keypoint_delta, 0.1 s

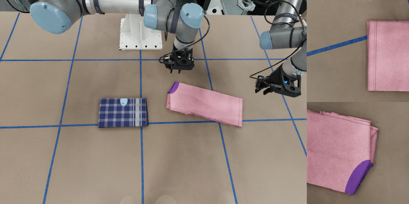R 142 671 477, 0 100 -1, -100 0 2, 37. L 547 670 374, -1 100 1, -97 -1 26, 37. Camera 809, 5 91 41, 100 -5 0

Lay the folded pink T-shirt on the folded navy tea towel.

R499505495504499499495499500 L497506497496499502505499499
